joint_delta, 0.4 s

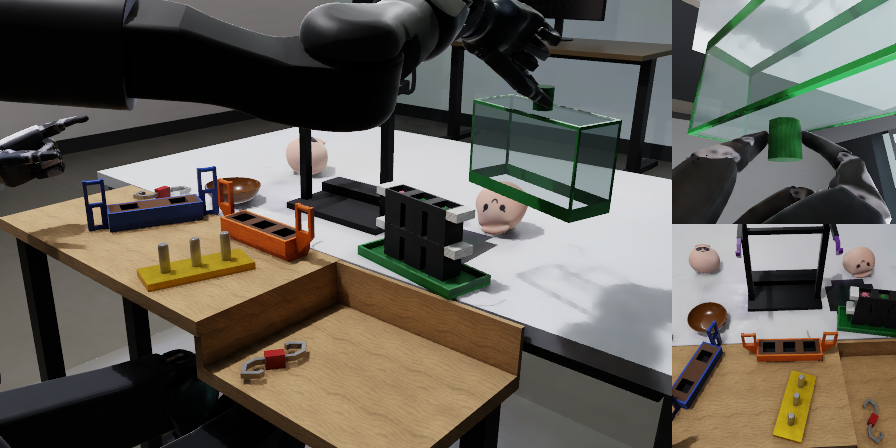R joints -71 -50 49 26 -58 -10 36, 642 -386 264, 40 -59 -70, 84 54 2, 24, tips -3 95 168, -4 138 184, -15 93 120, -33 96 122, -55 97 119. L joints 15 22 13 -21 -21 -13 -13, 320 254 167, 38 -91 14, 84 40 36, 90, tips -3 89 162, -3 198 157, 8 104 106, 27 105 107, 46 109 110. Camera -155 -801 418, 67 66 -34, 70 -72 -1

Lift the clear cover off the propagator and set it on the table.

R518500538629490480380476i500500500
